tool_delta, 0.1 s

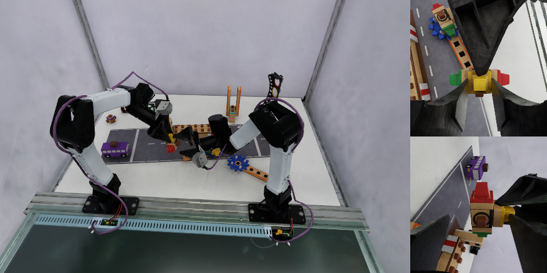R -112 699 685, -97 22 -13, -23 -97 10, 87. L -145 665 702, 83 53 -19, -21 -2 -98, 31. Camera 819, -1 69 73, 100 1 0

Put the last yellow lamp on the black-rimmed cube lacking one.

R491525512494498493499 L506500502499503502469
